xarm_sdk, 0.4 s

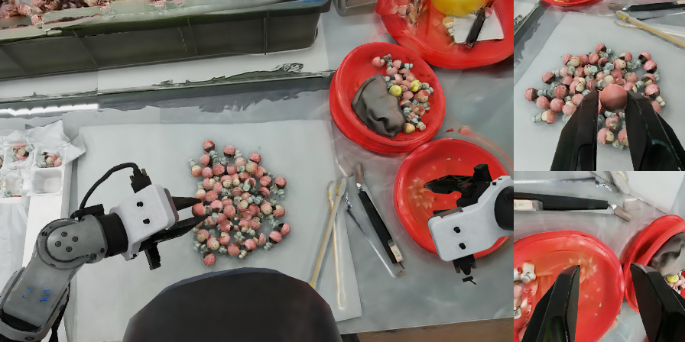R 193 -261 109, 37 33 -87, 86 22 45, 35. L 232 54 102, 21 -83 -51, -98 -21 -7, 17. Camera 98 -4 675, 29 -5 -95, -17 -99 0
right.set_servo_cartesian([193.3, -260.9, 109.4, 152.4, -11.8, 110.1])
right.set_gripper_position(362)
left.set_servo_cartesian([232.4, 53.7, 101.7, -172.4, -58.8, -84.6])
left.set_gripper_position(173)

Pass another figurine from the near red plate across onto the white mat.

right.set_servo_cartesian([181.1, -280.4, 97.6, 157.8, -7.9, 109.8])
right.set_gripper_position(370)
left.set_servo_cartesian([230.8, 79.0, 84.8, -176.2, -56.6, -78.6])
left.set_gripper_position(0)
